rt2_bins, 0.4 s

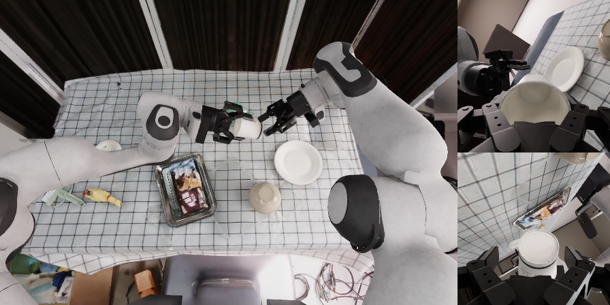R 631 -118 162, -39 81 -43, -85 -14 51, 85. L 615 -59 175, -4 -94 -33, -51 31 -80, 66. Camera 222 -24 885, 39 2 -92, 4 -100 -1

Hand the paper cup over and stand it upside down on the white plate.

0 126 131 127 128 128 128 0 129 129 128 128 128 129 57
